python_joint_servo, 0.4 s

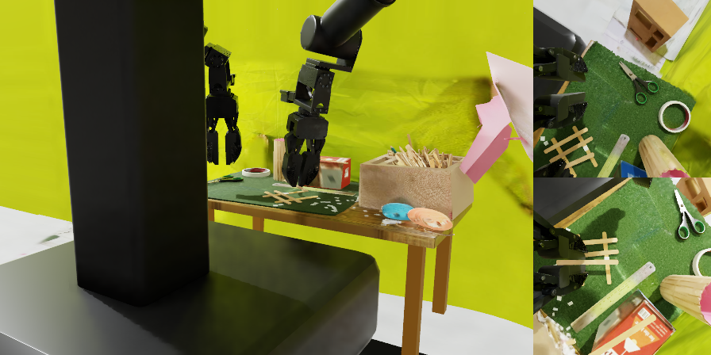R joints -37 -11 81 -64 -50 53 -6, 287 -9 43, 3 18 -98, 81 -58 -8, 9. L joints -21 43 -80 -97 113 -11 60, 237 177 84, 12 8 -99, 50 -86 -1, 19. Camera -768 -576 310, 83 52 -21, 53 -85 0
right.servo_j([-0.644, -0.197, 1.411, -1.114, -0.867, 0.923, -0.109])
right.gripper.move(0.009)
left.servo_j([-0.358, 0.753, -1.389, -1.687, 1.971, -0.199, 1.045])
left.gripper.move(0.019)

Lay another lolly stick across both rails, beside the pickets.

right.servo_j([-0.681, -0.119, 1.510, -0.964, -0.788, 0.846, 0.014])
right.gripper.move(0.000)
